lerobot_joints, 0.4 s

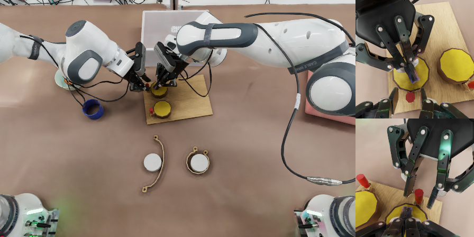R joints 21 60 27 -75 30 133 -105, 492 78 50, -36 61 -71, 86 50 0, 0. L joints 17 46 -50 -120 23 163 49, 492 117 63, 0 -49 -87, -100 0 0, 33. Camera 19 -15 867, 37 1 -93, 0 -100 0
{"right_j1.pos": 21.0, "right_j2.pos": 59.6, "right_j3.pos": 26.5, "right_j4.pos": -75.0, "right_j5.pos": 30.0, "right_j6.pos": 132.8, "right_j7.pos": -104.9, "right_grip.pos": 0, "left_j1.pos": 17.1, "left_j2.pos": 46.1, "left_j3.pos": -50.5, "left_j4.pos": -120.5, "left_j5.pos": 22.9, "left_j6.pos": 163.4, "left_j7.pos": 48.6, "left_grip.pos": 40}

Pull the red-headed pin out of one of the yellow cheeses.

{"right_j1.pos": 21.2, "right_j2.pos": 60.8, "right_j3.pos": 26.3, "right_j4.pos": -73.7, "right_j5.pos": 29.6, "right_j6.pos": 132.7, "right_j7.pos": -105.3, "right_grip.pos": 0, "left_j1.pos": 17.2, "left_j2.pos": 45.8, "left_j3.pos": -50.5, "left_j4.pos": -120.6, "left_j5.pos": 22.9, "left_j6.pos": 163.2, "left_j7.pos": 48.6, "left_grip.pos": 0}
